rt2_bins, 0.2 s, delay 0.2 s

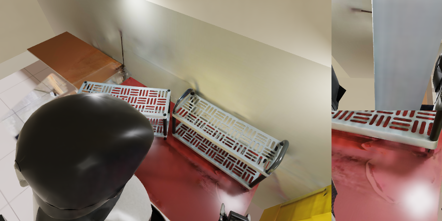R 357 -354 215, 92 30 -25, 31 -95 0, 101. L 392 424 279, 90 43 1, 3 -5 -100, 87. Camera 61 -206 1111, 45 39 -80, 65 -76 0

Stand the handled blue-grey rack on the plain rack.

0 130 123 135 133 127 143 42 122 121 129 110 139 107 43
